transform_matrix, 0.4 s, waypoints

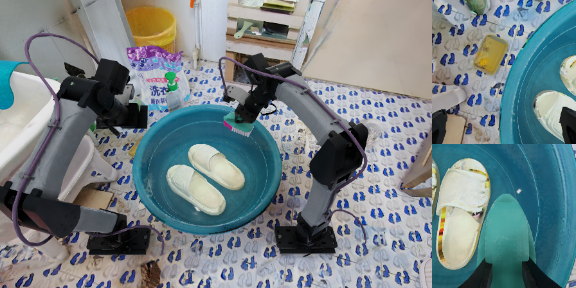R 341 -90 245, 19 36 -91, 88 -47 0, 18. L 278 258 298, 44 2 -90, 2 -100 -1, 90. Camera -193 2 855, 57 -2 -82, -1 -100 1
right matrix: 0.429 0.883 0.191 0.341 0.804 -0.470 0.364 -0.090 0.411 -0.002 -0.912 0.245; gripper: 0.018
left matrix: 0.896 0.025 0.442 0.278 0.019 -1.000 0.017 0.258 0.443 -0.006 -0.897 0.298; gripper: 0.090

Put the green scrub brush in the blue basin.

right matrix: 0.570 0.772 0.281 0.345 0.701 -0.635 0.324 -0.059 0.429 0.012 -0.903 0.137; gripper: 0.000
left matrix: 0.896 0.025 0.443 0.278 0.019 -1.000 0.017 0.259 0.443 -0.007 -0.897 0.298
